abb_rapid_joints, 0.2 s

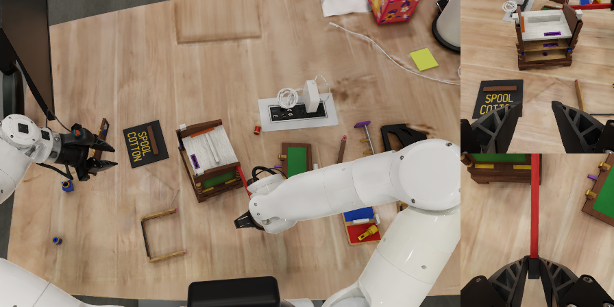R joints -141 63 130 -132 167 11 -44, 283 -86 134, 15 5 -99, 29 -96 0, 11. L joints 140 41 -101 -76 -80 -15 -60, 459 290 192, 12 -63 -77, -98 -20 0, 35. Camera 16 -1 1169, 40 -2 -91, -7 -100 -1
T_ROB_R: MoveAbsJ [-141.0,63.1,129.8,-131.8,166.5,11.1,-44.1], vmax, fine, tool0;
T_ROB_R: g_MoveTo 11.4;
T_ROB_L: MoveAbsJ [139.8,40.7,-100.9,-75.6,-79.9,-14.7,-59.5], vmax, fine, tool0;
T_ROB_L: g_MoveTo 35.2;

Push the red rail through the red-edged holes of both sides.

T_ROB_R: MoveAbsJ [-141.4,63.4,130.1,-130.4,166.4,11.9,-43.9], vmax, fine, tool0;
T_ROB_R: g_MoveTo 0.0;
T_ROB_L: g_MoveTo 35.8;
